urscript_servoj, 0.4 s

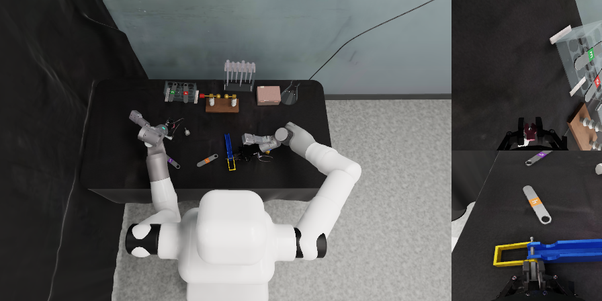R joints 77 37 -119 -69 61 -16 51, 387 -51 26, -19 80 -57, 98 17 -9, 11. L joints -19 -1 -13 -98 -90 40 76, 522 266 74, 57 -11 -81, 71 -42 56, 17. Camera -6 10 1245, 33 -1 -94, 2 -100 1
servoj([1.3378, 0.6477, -2.0712, -1.2129, 1.0727, -0.2816, 0.8921]) # right
rq_move(213) # right
servoj([-0.3378, -0.0098, -0.2205, -1.7020, -1.5782, 0.6981, 1.3316]) # left
rq_move(194) # left

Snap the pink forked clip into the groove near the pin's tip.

rq_move(255) # right
servoj([-0.2948, 0.4059, 0.1038, -1.7757, -2.1232, 0.0899, 1.3921]) # left
rq_move(255) # left
